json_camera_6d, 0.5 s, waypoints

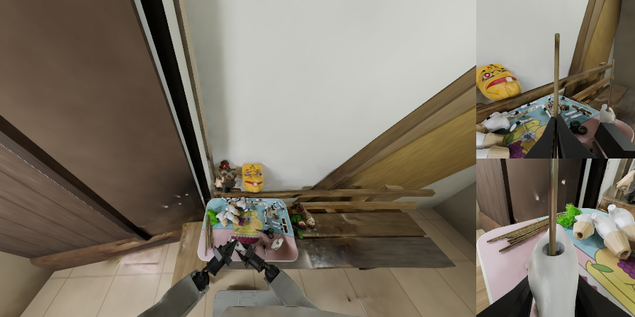R 0 509 764, -79 -29 54, 59 -57 57, 35. L -11 411 660, 72 -56 41, 69 50 -53, 3. Base. Camera 957, 0 -72 -70
{"right": {"position": [0.000, 0.509, 0.764], "rotation": [-0.142, -0.773, -0.618, 0.593, -0.567, 0.572], "gripper": 0.035}, "left": {"position": [-0.011, 0.411, 0.660], "rotation": [-0.086, -0.663, -0.744, 0.688, 0.500, -0.526], "gripper": 0.003}, "base": [0.000, 0.000, 0.000]}

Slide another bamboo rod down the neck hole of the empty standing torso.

{"right": {"position": [0.001, 0.508, 0.765], "rotation": [-0.133, -0.775, -0.618, 0.597, -0.561, 0.574], "gripper": 0.029}, "left": {"position": [-0.008, 0.421, 0.669], "rotation": [-0.076, -0.675, -0.734, 0.681, 0.502, -0.533], "gripper": 0.000}, "base": [0.000, 0.000, 0.000]}
